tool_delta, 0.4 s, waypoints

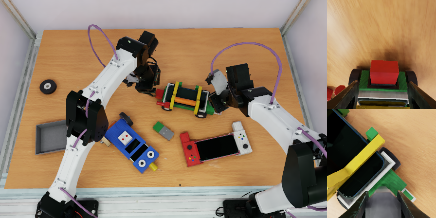R 190 775 382, -27 86 43, 85 0 53, 30. L -27 799 431, 33 94 -8, 22 0 98, 52. Camera 863, 1 92 40, 100 -1 0

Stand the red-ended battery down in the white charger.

R500500500500500500486 L495501527500500502501
